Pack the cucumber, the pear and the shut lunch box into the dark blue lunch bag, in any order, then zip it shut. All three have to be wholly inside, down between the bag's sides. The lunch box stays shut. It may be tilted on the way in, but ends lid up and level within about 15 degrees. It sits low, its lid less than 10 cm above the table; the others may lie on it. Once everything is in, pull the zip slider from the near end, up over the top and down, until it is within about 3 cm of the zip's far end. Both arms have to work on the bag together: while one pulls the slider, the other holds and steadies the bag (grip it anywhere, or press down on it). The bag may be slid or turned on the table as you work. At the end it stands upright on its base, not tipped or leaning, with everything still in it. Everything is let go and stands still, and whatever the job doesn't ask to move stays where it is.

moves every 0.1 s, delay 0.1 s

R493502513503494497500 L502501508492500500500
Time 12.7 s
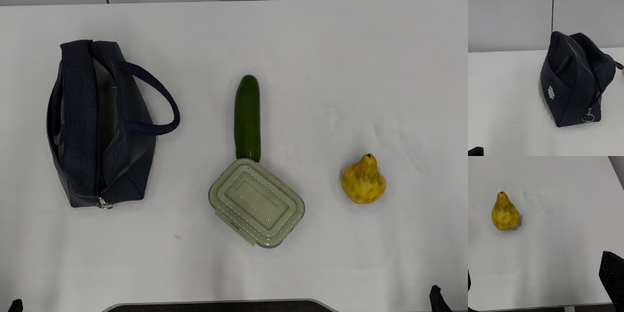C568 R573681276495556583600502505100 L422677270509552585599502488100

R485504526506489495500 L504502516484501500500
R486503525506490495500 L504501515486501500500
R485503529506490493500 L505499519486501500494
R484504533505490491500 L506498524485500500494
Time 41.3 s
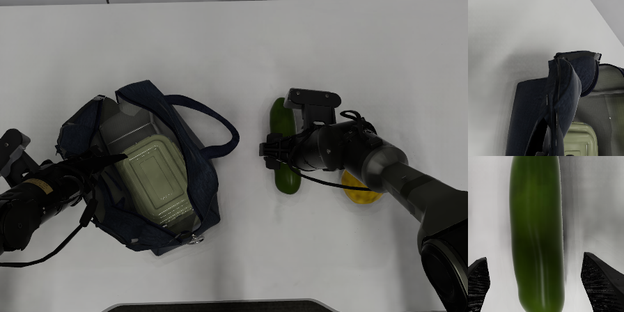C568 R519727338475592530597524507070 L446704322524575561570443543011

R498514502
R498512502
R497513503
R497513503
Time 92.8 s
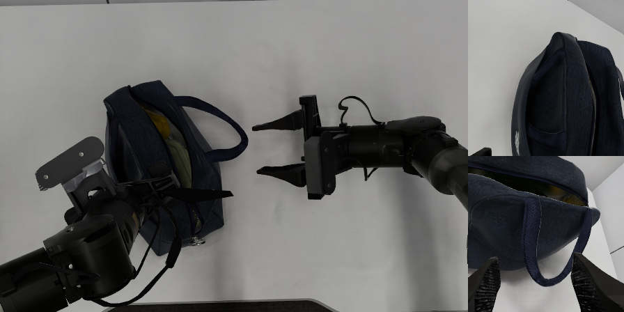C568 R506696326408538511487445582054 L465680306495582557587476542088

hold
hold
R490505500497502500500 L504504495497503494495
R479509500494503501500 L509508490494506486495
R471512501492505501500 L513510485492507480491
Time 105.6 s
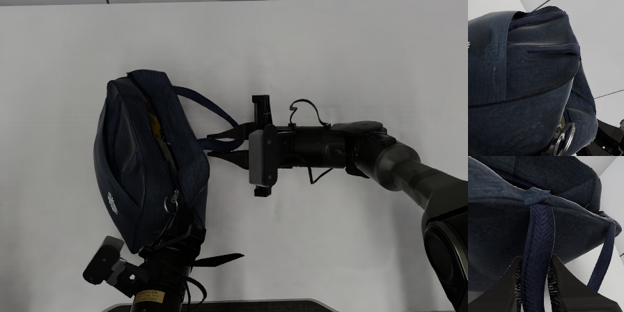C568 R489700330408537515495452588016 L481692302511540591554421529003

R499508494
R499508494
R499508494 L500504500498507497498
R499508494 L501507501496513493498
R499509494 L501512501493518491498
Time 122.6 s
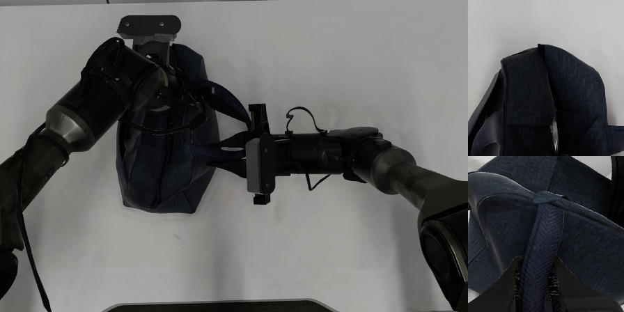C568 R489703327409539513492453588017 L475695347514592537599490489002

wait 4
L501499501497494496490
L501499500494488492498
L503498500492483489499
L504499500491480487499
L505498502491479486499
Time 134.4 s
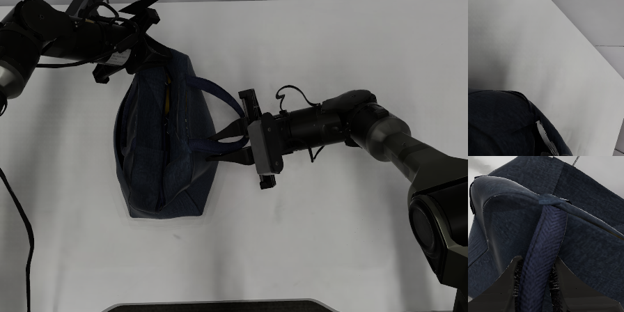C568 R488702328408537492475456586017 L471694365565570529563429531003

R501503497504498499500
R500503497504498499500
R500503497504498499500
R500503497504498499500
R500503497504498499500
R500503497504498499500
R500503497504498499500 L500498501500499506498
R500504497504498499500 L500497502497496512498
R501504497503498499500 L502495502497492516498
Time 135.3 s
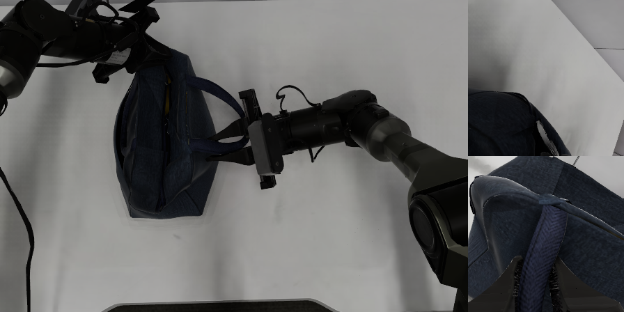C568 R488702328408537492474455586017 L470694366561573530564432535003

R500503498503498499500 L504494501496491518498
R500503499 L507493501497492514498
R499503499 L508493503497494509498
R498501498 L507493502498496505498
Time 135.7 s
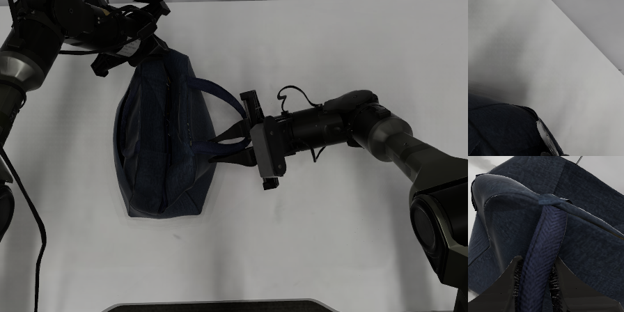C568 R489703328408539492473453584017 L470695368544584532572446544003

R497500497 L506493503499498502498
R497500497 L506492506
R497499497 L506492508
R496499497 L505492510
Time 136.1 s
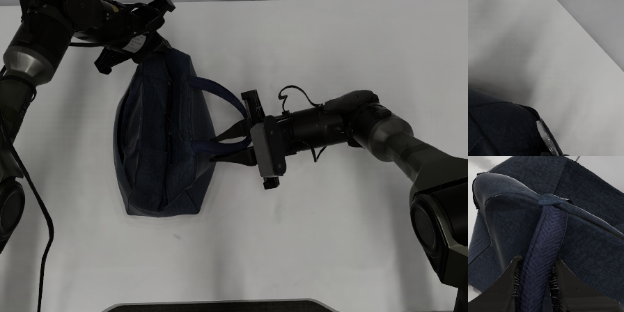C568 R489703329408539493474454585017 L471695369543585530572448546003

R496499496 L504490508503499500498
R496499495 L503490507504499500498
R496499495501497501500 L502489506504499500498
R496499495501497501500 L502489506504499500498
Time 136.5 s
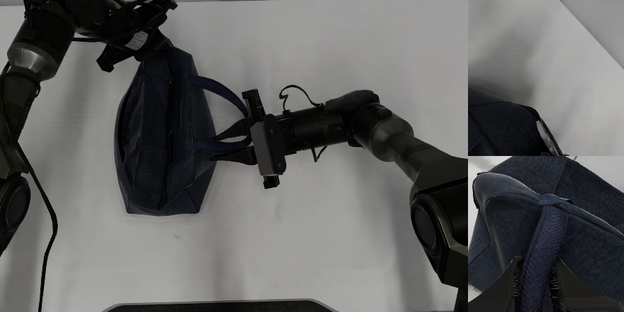C568 R489703329408539493474455585017 L471696370543586529572448546004

R496499495501497501500 L502489506504499500498
R496499495501497501500 L502489506504499500498
R496499495501497501500 L502489506504499500498
R496498495501497501500 L502489506504499500498
R496499495501497501500 L502489506504499500498
R496499495501497501500 L502489506504499500498
R496499495501497501500 L502489506504499500498
R496499495501497501500 L502489506504499500498
R496499495501497501500 L502489505504499500498
R496499495501497501500 L502491512508506500498
R496499495501497501500 L503493518511513500498
R496499495501497501500 L502497523513516496498
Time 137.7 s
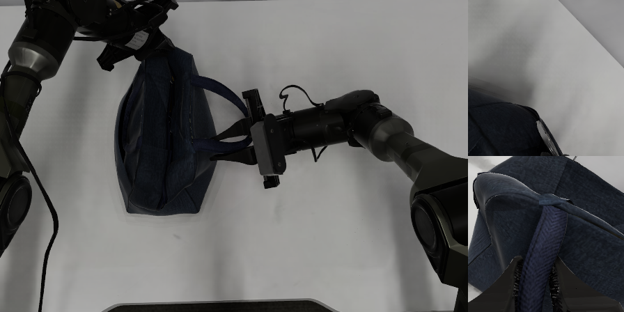C568 R489704329408539494475455586018 L472696370545585528575448541003

R495498493502496502500 L501501526514516493498
R494498491502495502500 L499506527512511489498
R493497490503494502500 L498510529511508486498
R493498490502494502500 L497517530509503485498
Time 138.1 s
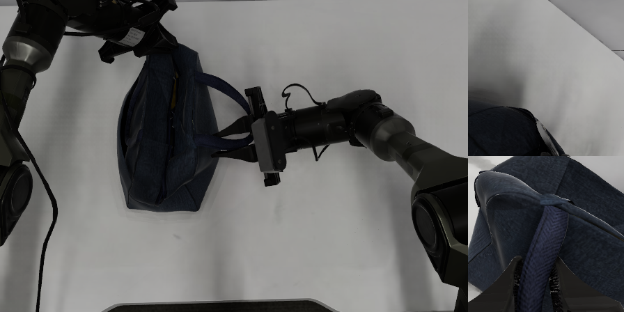C568 R490704331408539496477456587018 L473697372562575521570434528004

R494498489502494502500 L496524531508501486498
R494498488502494502500 L493531530507498489498
R493498488502493502500 L492536526506497492497
R493498487502493502500 L494534518504498496497
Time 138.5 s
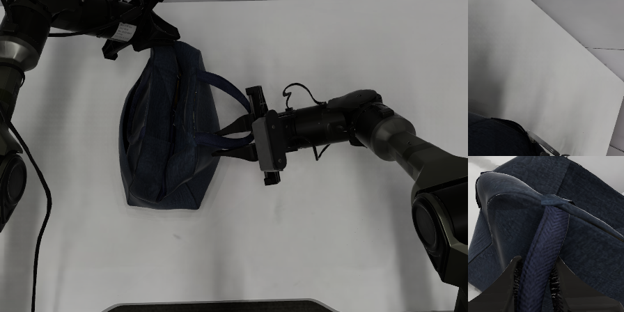C568 R490704331408539496478456587018 L472702378572565525560424525004

R492497487502493502500 L498528510501499497497
R492497487502493502500 L499524508
R492497487502493502500 L502513507501498497498
R492497487502493502500 L503508507502497498498
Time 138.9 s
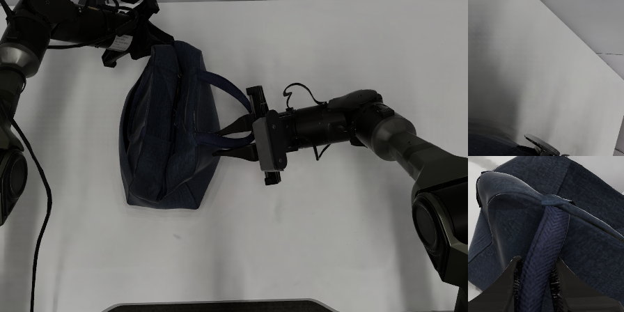C568 R490704331408539496478456587018 L471708379574564523559423525004

R492497487502493502500 L502510507501497498498
R492497487502493502500 L503513507501497498498
R492497487502493502500 L503515507501497498498
R492497487502493502500 L503517507500496498498
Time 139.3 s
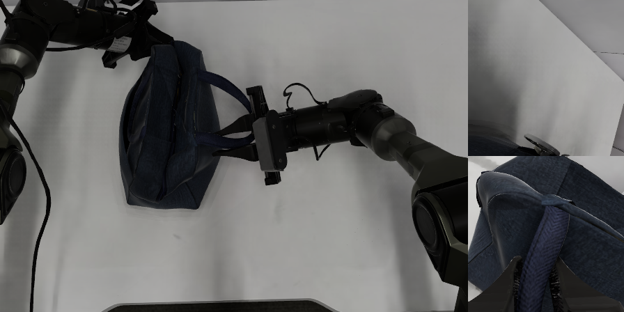C568 R490704331408539496478456587018 L471708379575562523558422523004

R492497487502493502500 L503516507500496499498
R492497487502493502500 L503516507500496500498
R492497487502493502500 L503515507500496500498
R492497487502493502500 L503515507499496500498
